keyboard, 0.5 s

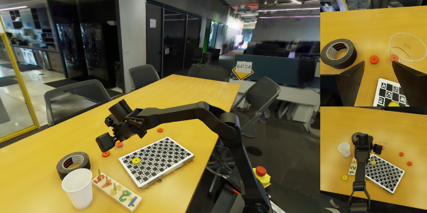R -192 415 551, -60 64 47, 62 0 79, 53. Camera 542, 1 42 91, 100 -3 0

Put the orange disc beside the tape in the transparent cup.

> a28 f61 w11 i2 e6 j3
